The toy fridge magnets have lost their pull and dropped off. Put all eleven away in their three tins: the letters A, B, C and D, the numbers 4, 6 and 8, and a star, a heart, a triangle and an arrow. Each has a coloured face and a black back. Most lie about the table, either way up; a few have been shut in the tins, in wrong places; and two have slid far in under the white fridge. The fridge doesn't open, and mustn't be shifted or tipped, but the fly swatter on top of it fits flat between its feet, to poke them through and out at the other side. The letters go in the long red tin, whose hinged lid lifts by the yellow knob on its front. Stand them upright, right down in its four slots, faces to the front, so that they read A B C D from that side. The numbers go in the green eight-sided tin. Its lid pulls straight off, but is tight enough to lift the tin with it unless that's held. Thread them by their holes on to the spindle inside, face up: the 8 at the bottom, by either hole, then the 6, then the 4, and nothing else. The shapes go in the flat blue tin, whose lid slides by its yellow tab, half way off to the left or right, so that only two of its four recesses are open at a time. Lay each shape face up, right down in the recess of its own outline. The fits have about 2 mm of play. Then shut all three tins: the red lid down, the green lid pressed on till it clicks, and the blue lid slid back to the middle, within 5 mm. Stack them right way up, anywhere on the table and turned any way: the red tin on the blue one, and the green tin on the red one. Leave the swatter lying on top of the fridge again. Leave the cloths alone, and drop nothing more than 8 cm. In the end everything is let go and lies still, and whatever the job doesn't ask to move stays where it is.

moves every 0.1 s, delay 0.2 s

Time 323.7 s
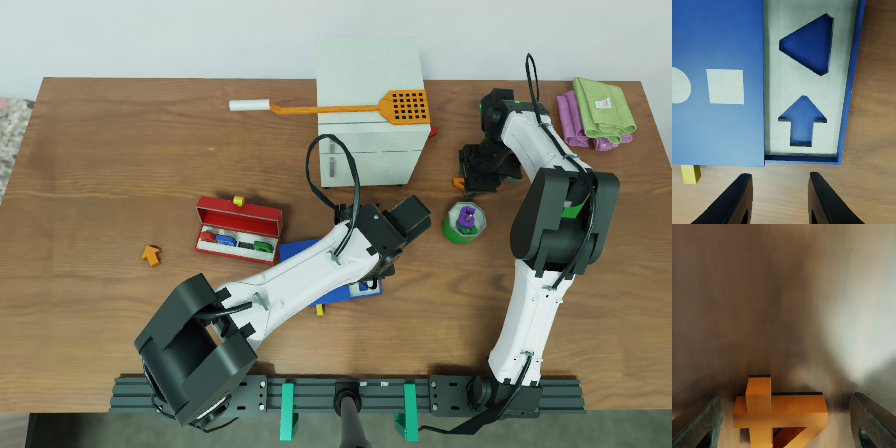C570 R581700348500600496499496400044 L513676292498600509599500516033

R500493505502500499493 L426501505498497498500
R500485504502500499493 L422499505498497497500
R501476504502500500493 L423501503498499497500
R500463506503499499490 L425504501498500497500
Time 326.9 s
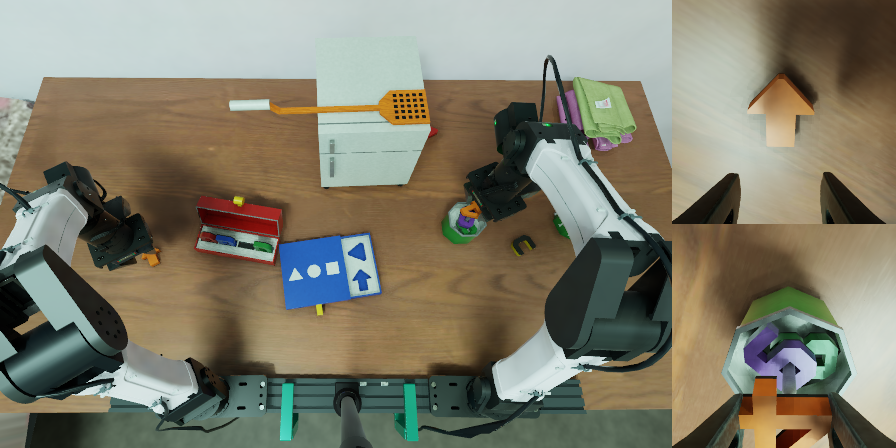C570 R575677322500600500538500408038 L405686302502600498587499549039

R500502500499499500490
R500504500498499500504
R500506500497498499500
R500509500497498499500
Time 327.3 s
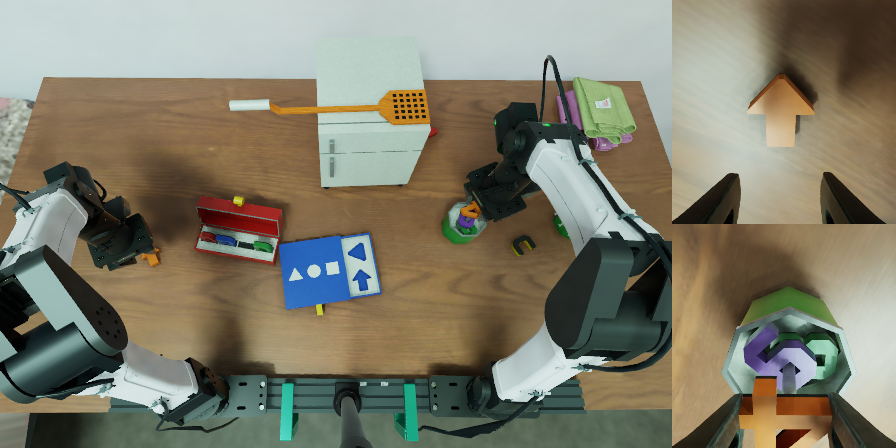C570 R575677322500600500539500408038 L405686302502600498587499549039

R500508501497498499490
R501508501497499499504
R502508501497499499500
R502508501
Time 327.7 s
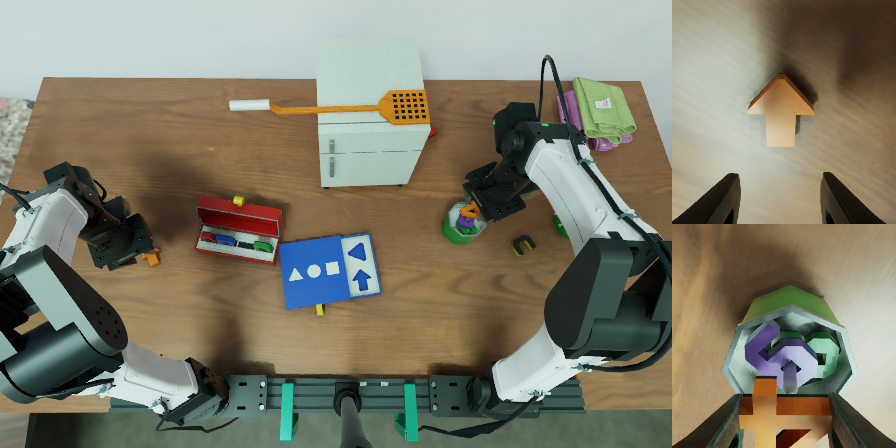C570 R575677322500600500540500408038 L405686302502600498587499549039

R502508501
R502508501497500499490
R501506501
R501502502499500500504
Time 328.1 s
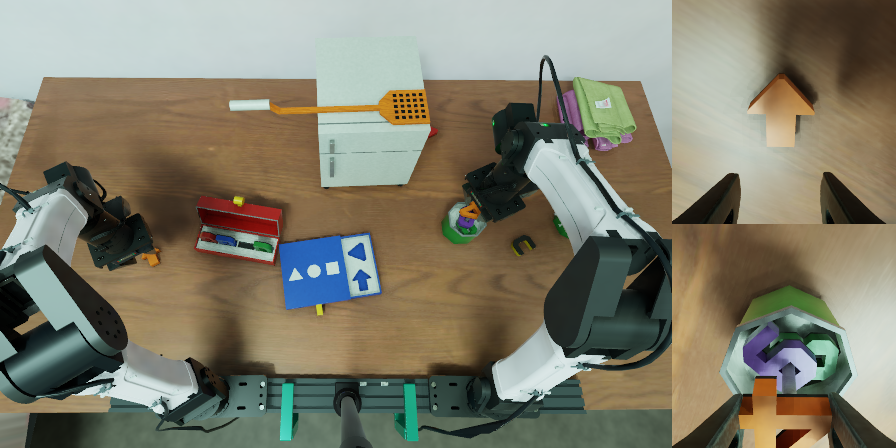C570 R575679322501600497541497409038 L405686302502600498587499549039

R500499503
R500499503
hold
hold
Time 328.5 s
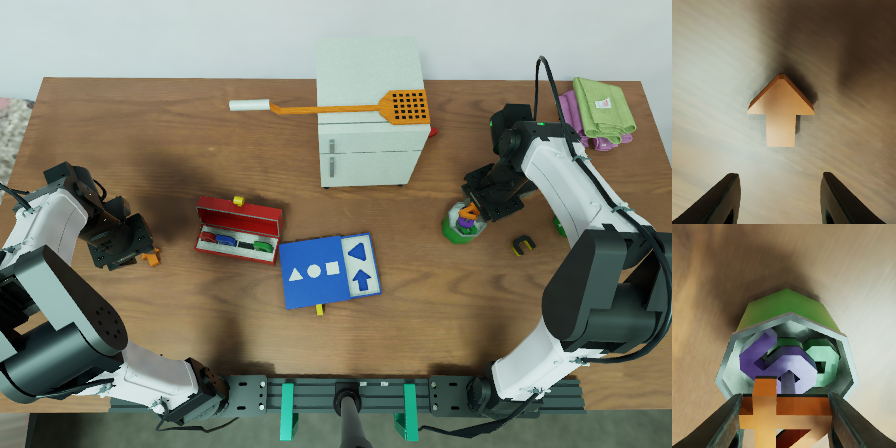C570 R575679323501600497541497409038 L405686302502600498587499549039

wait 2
R500500500500500500490
R500500499500500500504
R500500498
R500501498
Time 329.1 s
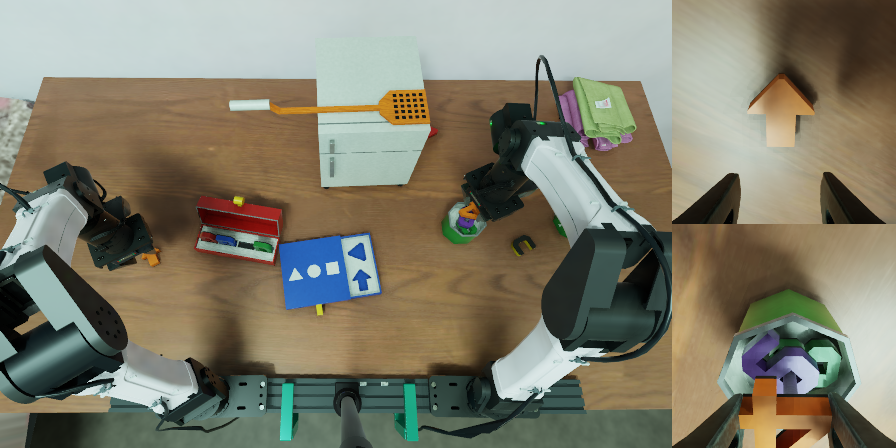C570 R575679323501600497541497409038 L404686302502600498587499549039

R500502498499500500490
R500504498499500500504
R500505498498500500500
R500507498
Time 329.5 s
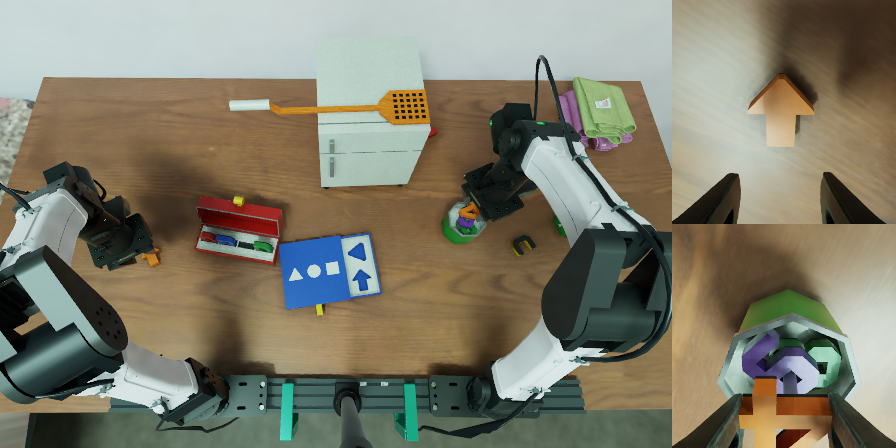C570 R575679323501600497541497409038 L404686302502600498587499549039

R500507498498500500490
R500506498
R500505499498500500504
R500507498499500500500
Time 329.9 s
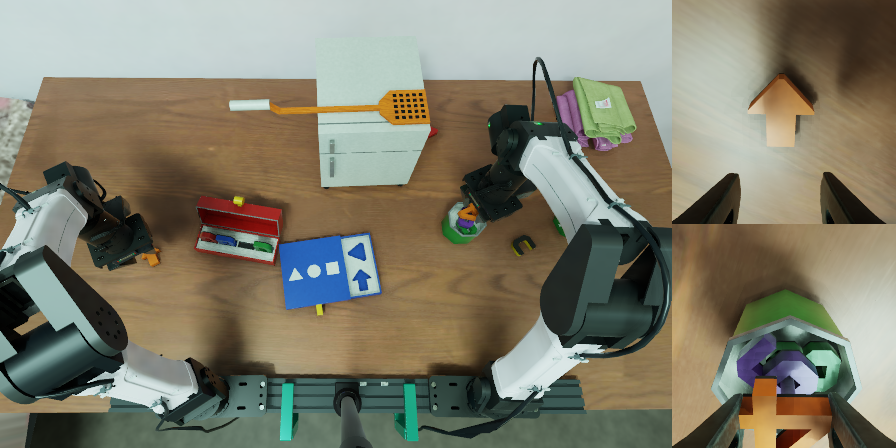C570 R575681322501600495541495409037 L404686302502600498587499549039

R500508499
R500509498501501500500
R500512497502501500500
R500513495
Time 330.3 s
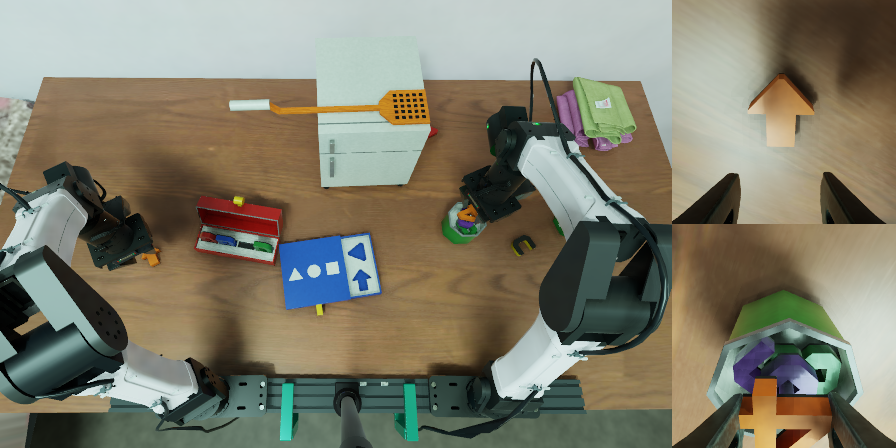C570 R575682323501600495541495409038 L404686302502600498587499549039

R500511494
R500510494501501500500
R500508494
R500505493
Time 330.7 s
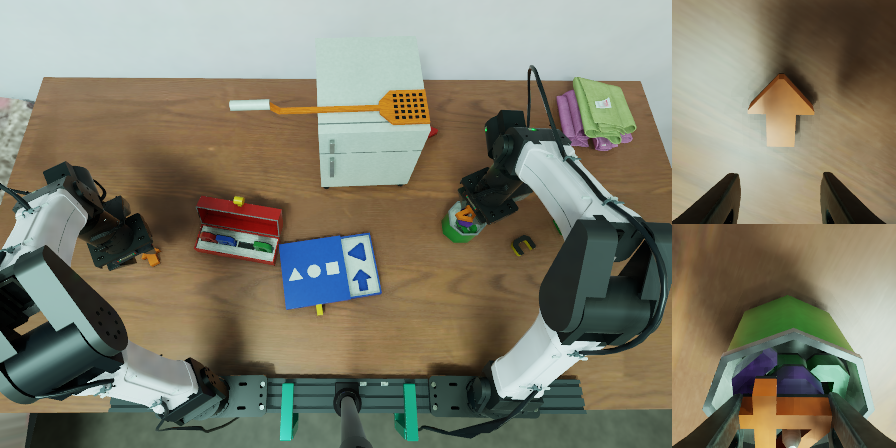C570 R575685323501600497541497409038 L404686302502600498587499549039

R500502494
R500502494
R500502494
R500502494
R500502494
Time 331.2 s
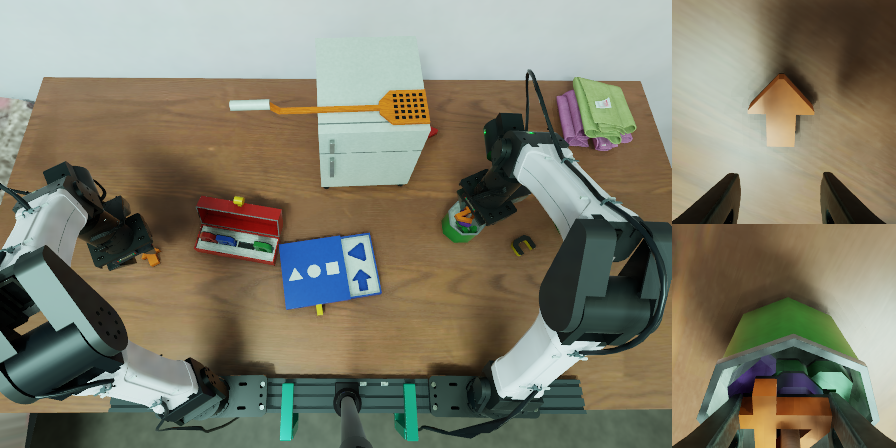C570 R575686323501600498541497409038 L404686302502600498587499549039

R500502494
R500502495
R500502496
R500502497
